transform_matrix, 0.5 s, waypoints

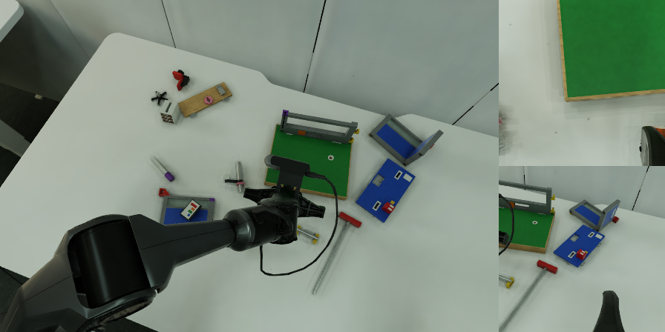R 152 -295 314, 91 10 -41, 18 -97 17, 50. L 402 -8 46, 48 -1 -87, 3 -100 3, 14. Camera 164 -1 733, 38 13 -92, 31 -95 0
right matrix: 0.378 0.185 0.907 0.152 0.232 -0.968 0.101 -0.295 0.896 0.172 -0.409 0.314; gripper: 0.050
left matrix: 0.874 0.032 0.484 0.402 0.042 -0.999 -0.010 -0.008 0.483 0.029 -0.875 0.046; gripper: 0.014

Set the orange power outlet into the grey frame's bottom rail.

right matrix: -0.029 0.213 0.977 0.220 0.660 -0.730 0.179 -0.270 0.751 0.649 -0.119 0.380
left matrix: 0.840 0.480 0.252 0.347 0.519 -0.847 -0.118 0.008 0.157 0.230 -0.960 0.102; gripper: 0.000
